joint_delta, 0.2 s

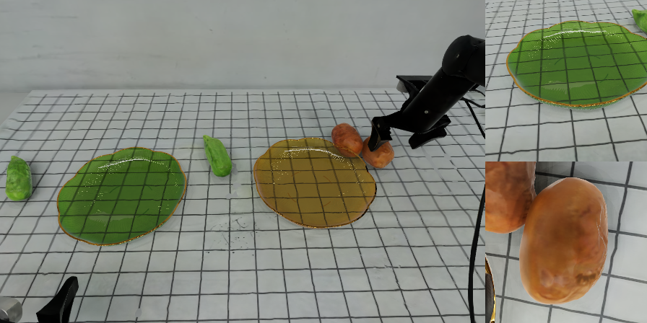R joints -4 126 -106 11 63 -17, 491 -308 75, 22 13 -97, 15 -98 -10, 93. L joints -2 -1 -1 -5 25 8, 172 285 134, 94 -6 -34, -9 -99 -6, 102. Camera 13 20 503, 71 -1 -71, -2 -100 0

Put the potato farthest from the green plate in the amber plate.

R488540502547474457499
